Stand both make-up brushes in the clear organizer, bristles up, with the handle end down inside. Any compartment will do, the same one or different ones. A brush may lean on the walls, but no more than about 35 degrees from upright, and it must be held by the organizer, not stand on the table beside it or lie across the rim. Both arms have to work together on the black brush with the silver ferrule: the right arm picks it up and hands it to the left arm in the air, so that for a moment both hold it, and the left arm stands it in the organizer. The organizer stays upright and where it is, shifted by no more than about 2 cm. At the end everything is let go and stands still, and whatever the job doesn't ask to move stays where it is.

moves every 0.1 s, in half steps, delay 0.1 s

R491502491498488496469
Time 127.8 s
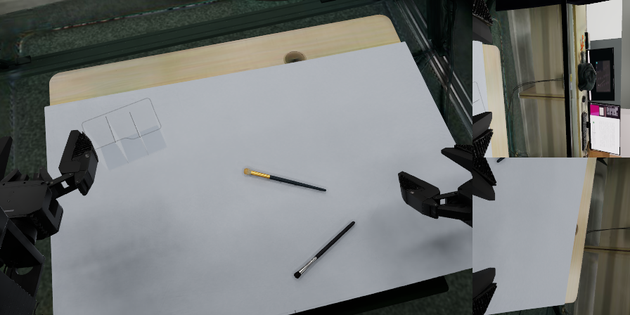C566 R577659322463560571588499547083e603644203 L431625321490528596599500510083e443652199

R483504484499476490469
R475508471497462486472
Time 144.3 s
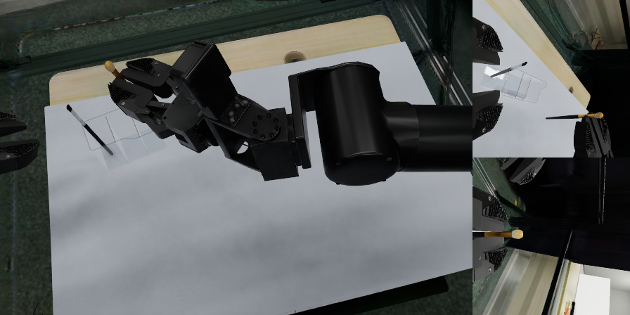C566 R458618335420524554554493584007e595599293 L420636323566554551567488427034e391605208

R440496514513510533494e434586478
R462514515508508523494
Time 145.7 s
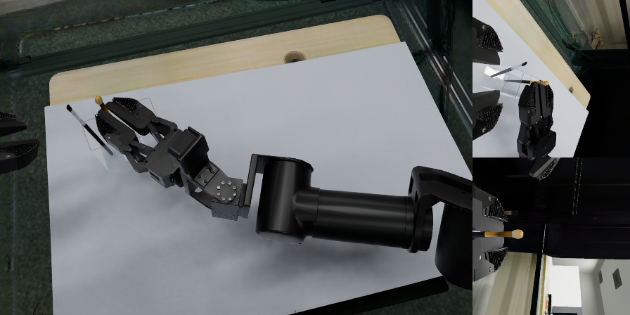C566 R444645339421495561561499579007e576630278 L420636323566554551567488427034e391605208

R500504500
R500504498
R500504498
R500504498
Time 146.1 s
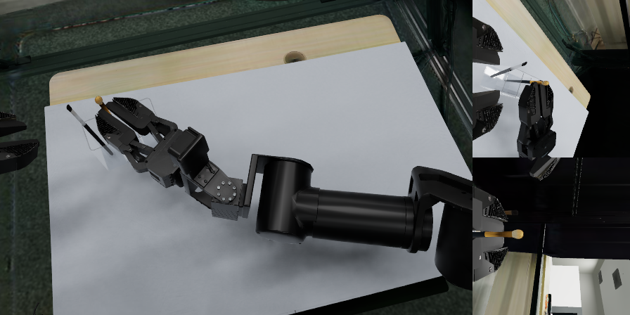C566 R444645339421495561561499579007e576630278 L420636323566554551567488427034e391605208

hold
hold
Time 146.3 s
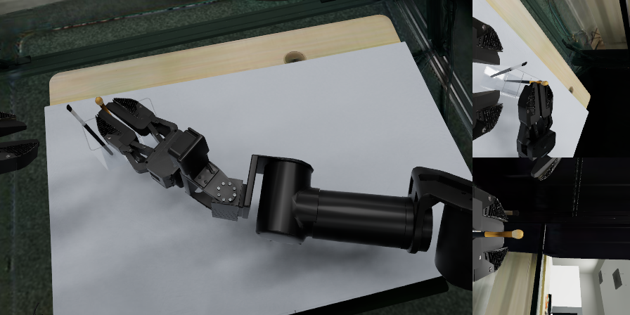C566 R444645338421495561561499579007e576630278 L420636323566554551567488427034e391605208

hold
R502500500500500500529
R502498500500500500529
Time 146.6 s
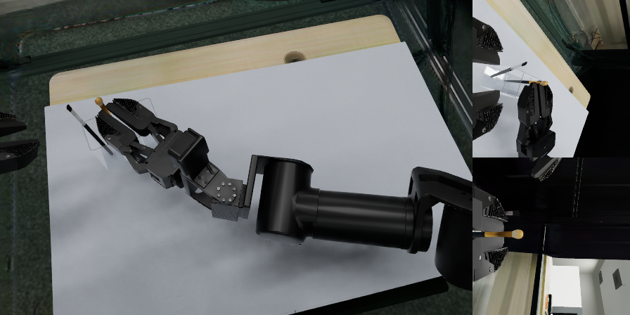C566 R444646338421495561561499579009e576630278 L420636323566554551567488427034e391605208

R513484491500500500524
R526470482500500500510
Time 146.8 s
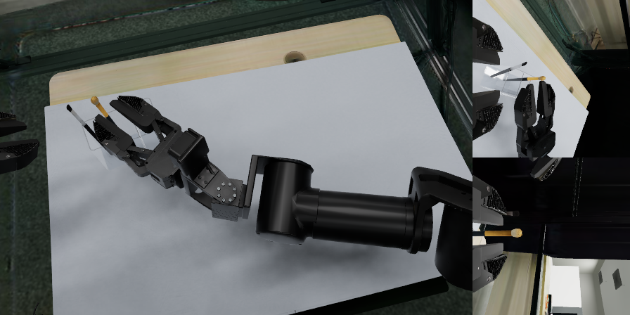C566 R444646338421495561561499579025e576630278 L420636323566554551567488427034e391605208

R539450470
R548438458
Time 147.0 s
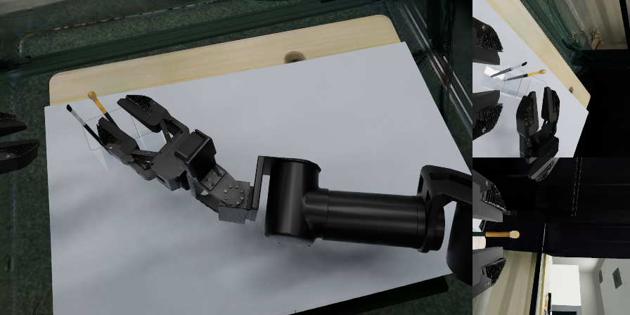C566 R448642336421496561561498579034e581629279 L420636323566554551567488427034e391605208

R549442454
R545452454
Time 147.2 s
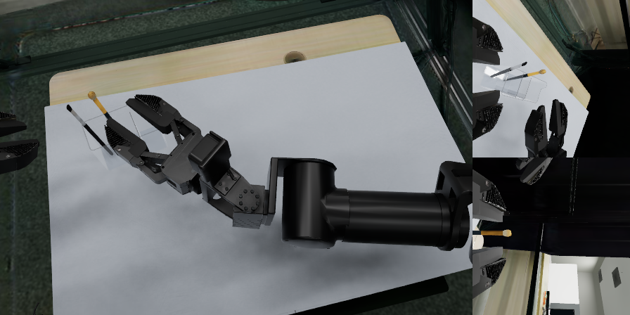C566 R454636332421495561561498579034e588627279 L420636323566554551567488427034e391605208

R535466465e543494488
R527474474e533498487
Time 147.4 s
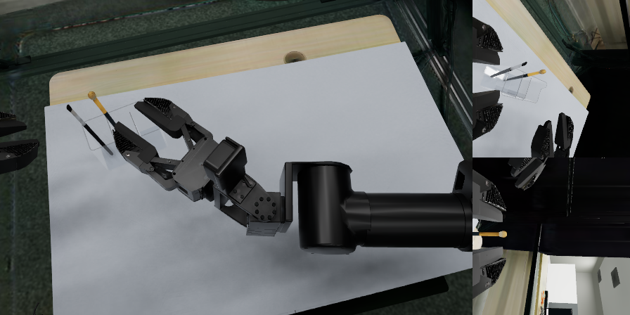C566 R458632328421495561561498579034e593625279 L420636323566554551567488427034e391605208

R515486485
R505494494
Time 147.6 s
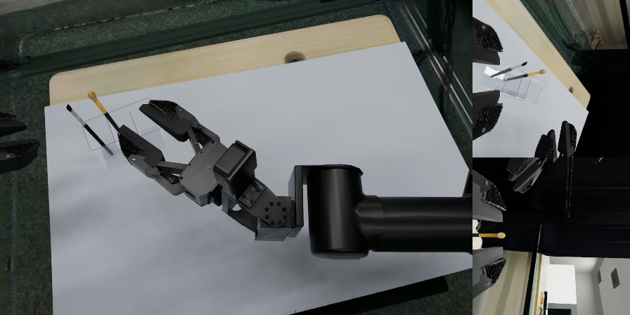C566 R460630326421495561561499579034e596625278 L420636323566554551567488427034e391605208

hold
hold
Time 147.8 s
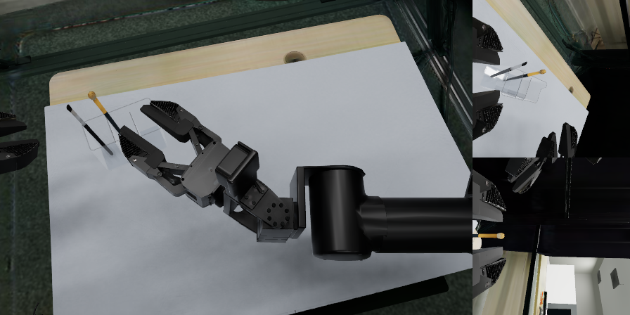C566 R461630326421495561561499579034e597625278 L420636323566554551567488427034e391605208

hold
hold
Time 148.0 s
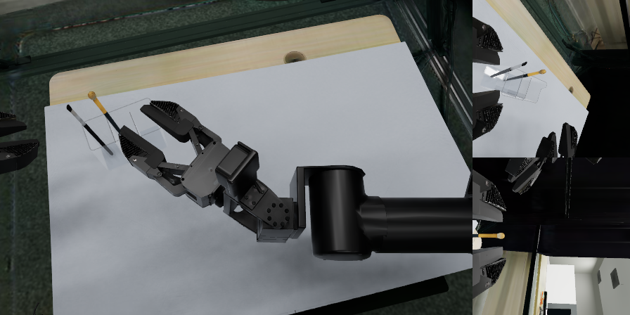C566 R461630326421495561561499579034e597625278 L420636323566554551567488427034e391605208

hold
hold
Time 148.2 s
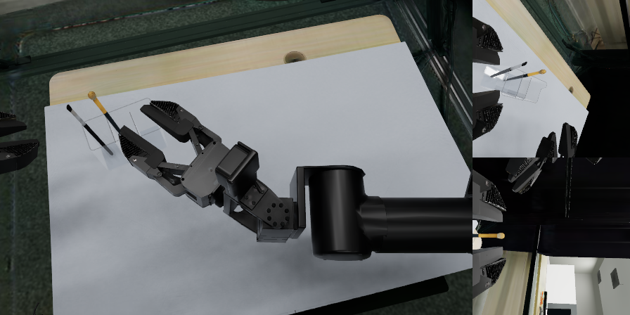C566 R461630326421495561561499579034e597625278 L420636323566554551567488427034e391605208

hold
hold
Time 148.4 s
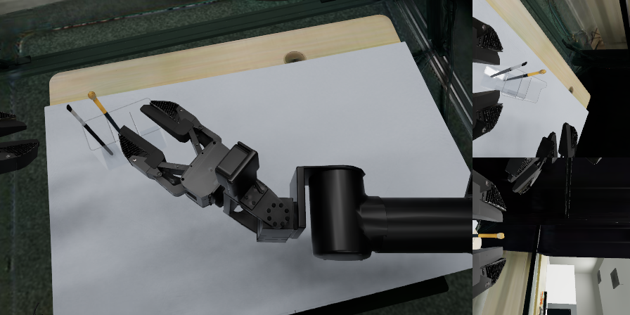C566 R461630326421495561561499579034e597625278 L420636323566554551567488427034e391605208

hold
hold
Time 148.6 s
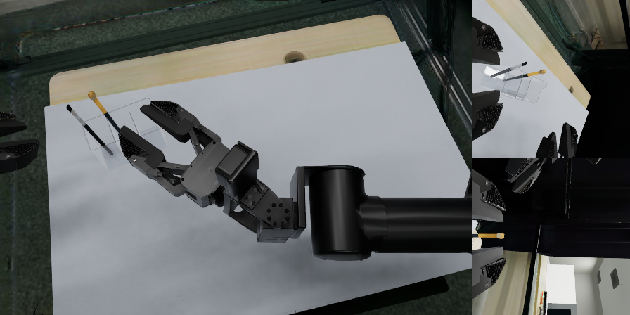C566 R461630326421495561561499579034e597625278 L420636323566554551567488427034e391605208

hold
hold
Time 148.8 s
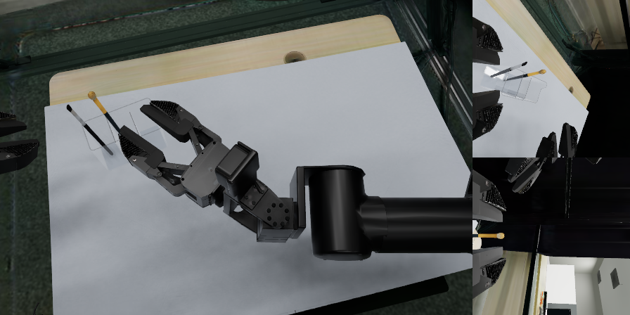C566 R461630326421495561561499579034e597625278 L420636323566554551567488427034e391605208

done
